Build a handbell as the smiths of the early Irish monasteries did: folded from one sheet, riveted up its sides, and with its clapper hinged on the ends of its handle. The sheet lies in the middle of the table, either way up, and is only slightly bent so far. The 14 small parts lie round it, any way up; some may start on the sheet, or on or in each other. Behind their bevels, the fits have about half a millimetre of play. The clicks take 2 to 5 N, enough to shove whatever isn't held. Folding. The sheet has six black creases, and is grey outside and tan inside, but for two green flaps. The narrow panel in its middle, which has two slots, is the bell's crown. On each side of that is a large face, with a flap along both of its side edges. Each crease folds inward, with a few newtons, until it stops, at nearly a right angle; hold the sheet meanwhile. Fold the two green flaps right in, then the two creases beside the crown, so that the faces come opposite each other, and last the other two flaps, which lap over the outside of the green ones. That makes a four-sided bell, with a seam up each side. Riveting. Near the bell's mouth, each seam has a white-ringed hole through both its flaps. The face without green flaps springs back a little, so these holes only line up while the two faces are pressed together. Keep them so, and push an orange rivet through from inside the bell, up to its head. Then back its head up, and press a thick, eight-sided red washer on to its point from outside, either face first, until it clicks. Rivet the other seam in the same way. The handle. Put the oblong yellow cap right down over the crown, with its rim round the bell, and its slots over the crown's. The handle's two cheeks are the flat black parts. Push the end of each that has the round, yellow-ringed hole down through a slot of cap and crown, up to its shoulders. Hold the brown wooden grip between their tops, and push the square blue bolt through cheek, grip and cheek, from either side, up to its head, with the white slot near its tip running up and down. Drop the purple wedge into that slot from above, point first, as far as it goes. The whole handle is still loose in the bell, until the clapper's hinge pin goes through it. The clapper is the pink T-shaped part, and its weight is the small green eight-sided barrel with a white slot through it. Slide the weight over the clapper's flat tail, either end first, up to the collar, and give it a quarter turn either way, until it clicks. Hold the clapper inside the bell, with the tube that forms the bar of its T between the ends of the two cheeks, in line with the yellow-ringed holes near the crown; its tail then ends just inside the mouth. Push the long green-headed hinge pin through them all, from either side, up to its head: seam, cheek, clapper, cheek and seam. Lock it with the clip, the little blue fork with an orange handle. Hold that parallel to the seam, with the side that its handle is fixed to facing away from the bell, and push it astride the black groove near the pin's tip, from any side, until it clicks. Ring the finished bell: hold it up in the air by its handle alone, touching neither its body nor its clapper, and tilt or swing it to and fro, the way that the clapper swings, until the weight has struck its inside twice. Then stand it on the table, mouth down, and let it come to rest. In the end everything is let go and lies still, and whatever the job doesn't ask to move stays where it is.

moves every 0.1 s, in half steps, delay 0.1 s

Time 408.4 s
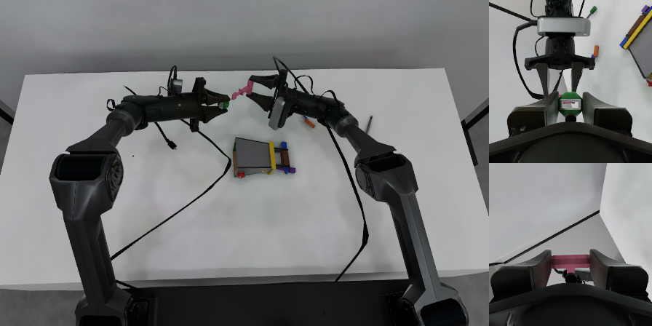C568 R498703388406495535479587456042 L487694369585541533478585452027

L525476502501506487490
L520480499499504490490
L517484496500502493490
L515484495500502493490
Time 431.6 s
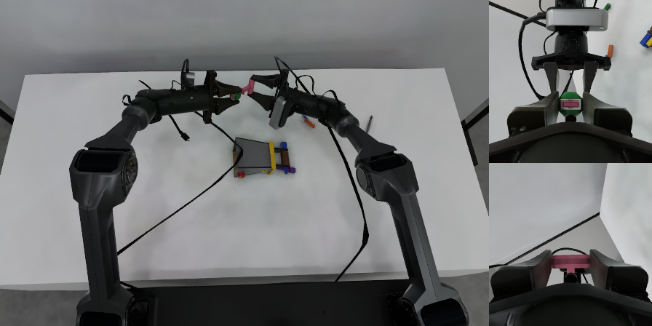C568 R499703389407495536479587456042 L494695376587535534483587454027

R495496497 L512510515
R492494495 L509514515501498503490
R490494494 L507518514499496502490
R488492492 L505518515498494503490
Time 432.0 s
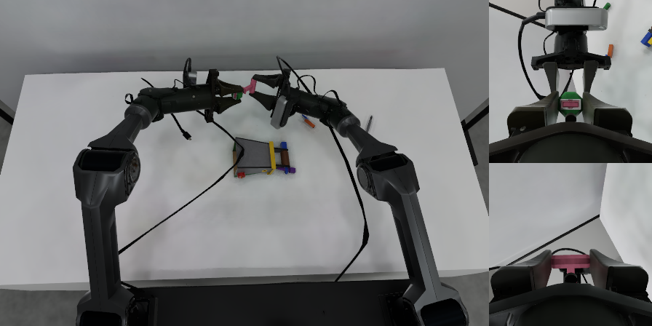C568 R500704390407496537478587456042 L495696377588535533482587455027

R489492491 L506518513498494503490
R489490491 L507514512
R489490491 L507514512
R490492494 L507514512
R490492494 L507514512
R491492492 L505514510
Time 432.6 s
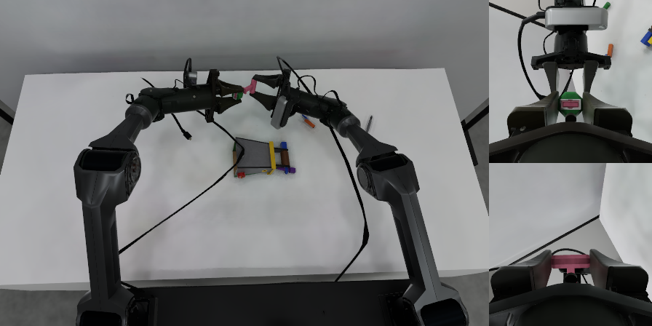C568 R501705390407496538478587456042 L495696377587535533482587454027

R489492491 L502512508
R488492490 L502512508
R489492491 L502512508
R489492491 L502512508
R488492490 L501512506
R488492490 L501512506
R489492491 L500512507
R489492491 L501512506
R489492491 L501512506
R489492491 L501512506
R489494491 L494502498502496501490
R489492491 L488494490504496500490
R489492491 L489496491509494497490
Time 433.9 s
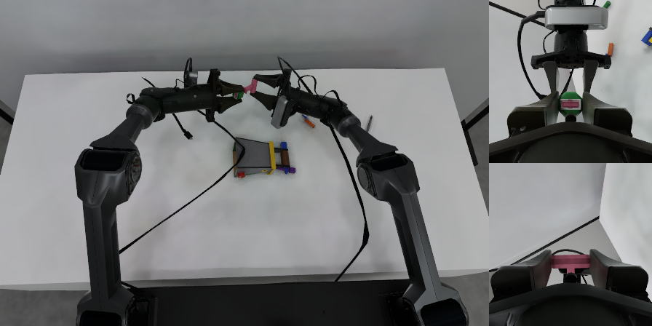C568 R501705390407496538478587456042 L495696377587535534482587454027

R494494494 L493498496514496493490
L498500499511506498490
L500500500508514503490
L501502503495514504490
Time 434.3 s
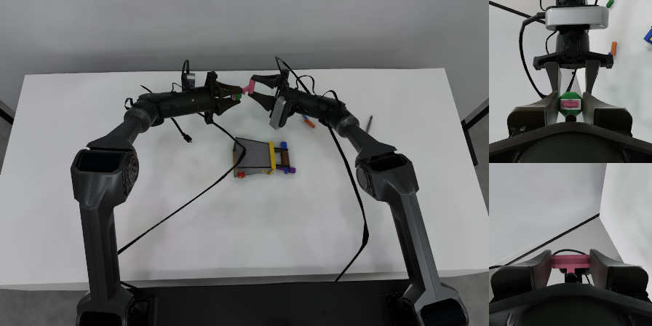C568 R500704389407495536479587456042 L494695376588532535483590459027

L502506501488510504490
R507506504 L501506498482500503490
R517512514497504498490 L502504497480494501490
R516512512 L503506499485488505490
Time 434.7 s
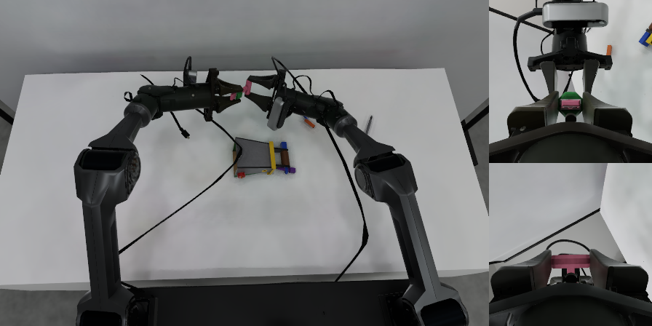C568 R497702387406494534479587456042 L495696377588536531481587454027

R516510512 L503504499488486507490
R512508510 L503504499501488510490
R510508511 L500504500510490511490
R510506511 L500508500516494508490
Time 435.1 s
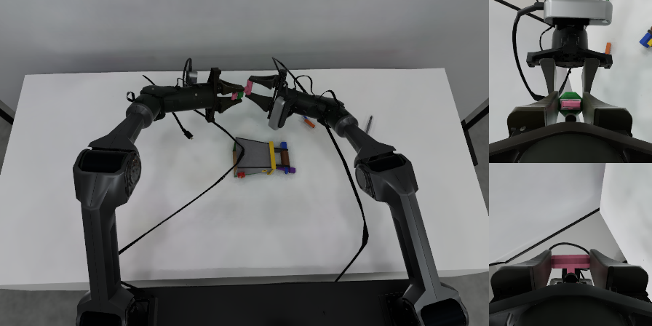C568 R498702388406494534478586455042 L496696377585540535481584450027

R508506510 L500508500521498504490
R507504507 L499504502516500494490
R506502506 L496500502511504486490
R506502506 L495500504502506482490
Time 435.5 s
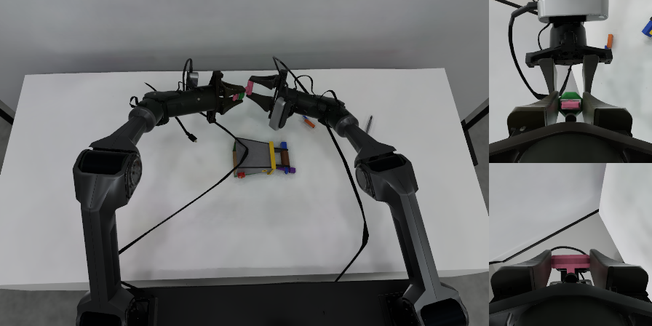C568 R498703388406495534480588457042 L496697378584538540480589458027

R502500504 L494500501494510480490
L494500501491512485490
L494498498488512490490
R499496497 L496498495489512502490
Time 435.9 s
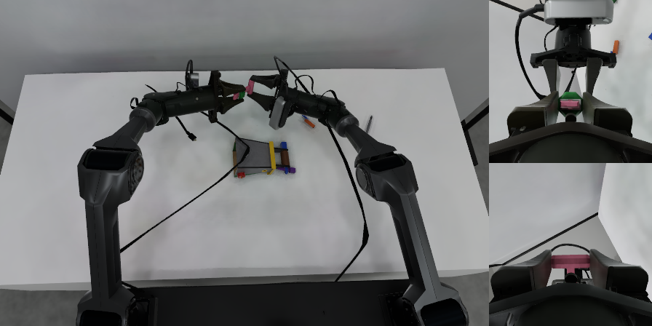C568 R499704389407496535480588456042 L496697379588531536487589456027

R499496497 L498500496490514512490
R498498496 L498502496495508518490
R498498496 L498502496498502522490
R498498496 L498504496500494514490
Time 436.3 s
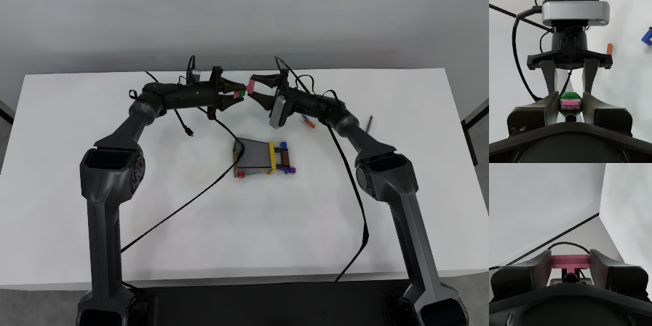C568 R499704389407496536479587455042 L497697379587538531479586453027

R498498496 L497504498500486507490
R498498496 L499504497502484497490
L500504500504482491490
L498506503506488487490
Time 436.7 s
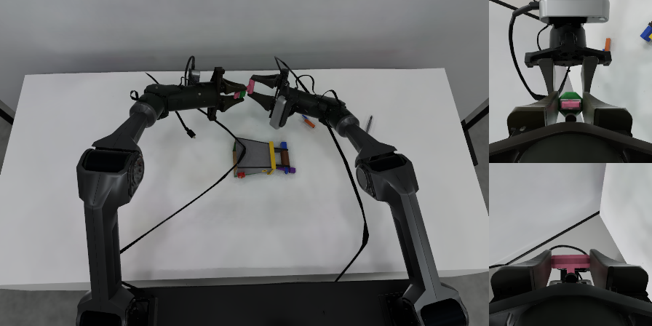C568 R499703389407495535478587455042 L497697379584540537480586453027

L495508504509492487490
L495506504511502490490
R497502498 L495506504512510493490
R495500497 L493504503503510499490
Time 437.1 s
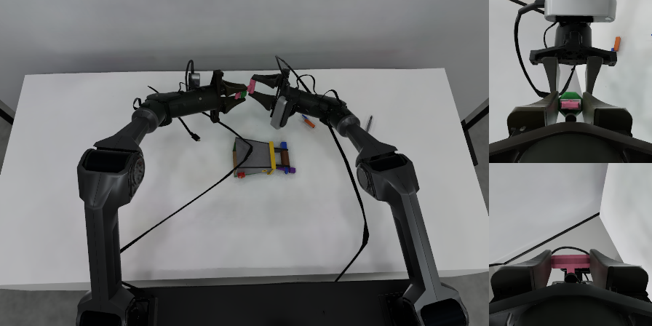C568 R500704389407495536479588457042 L498697379585533541486589456027

R493498496 L494502501494510506490
R493498496 L496502500493506507490
R493498496 L494504498495504504490
R493498496 L493504500
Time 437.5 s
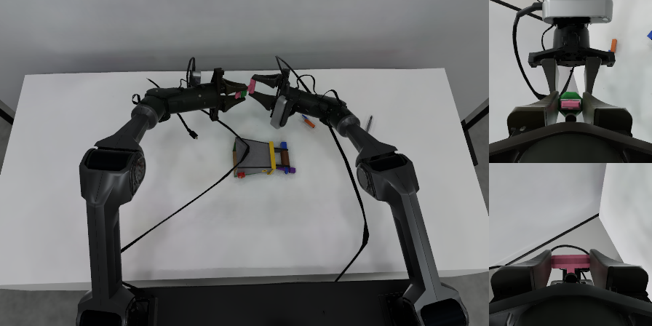C568 R500704390407496536479587456042 L498697379586536536483587455027

R495498497 L494504498
R495498497 L494504498
R495498497 L494504498
R495498497 L496504500
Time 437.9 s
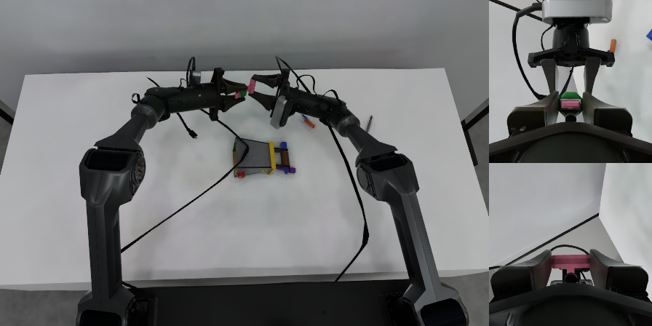C568 R500704390407496536479587455042 L497697379586536536482587455027

R497498498 L497502501
L497502501
hold
hold
